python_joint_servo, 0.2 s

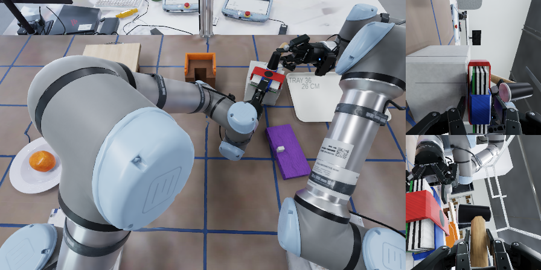R joints 68 -33 54 -6 -37 86, 633 -258 204, -23 96 15, 17 -11 98, 25. L joints -133 -129 -95 -135 -104 90, 552 -214 132, 89 -46 0, 0 0 100, 47. Camera 4 -2 725, 49 2 -87, 2 -100 -1
right.servo_j([1.181, -0.581, 0.941, -0.107, -0.647, 1.500])
right.gripper.move(0.025)
left.servo_j([-2.313, -2.253, -1.666, -2.363, -1.816, 1.568])
left.gripper.move(0.047)

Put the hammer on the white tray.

right.servo_j([1.179, -0.483, 0.825, 0.144, -0.660, 1.453])
right.gripper.move(0.000)
left.gripper.move(0.046)
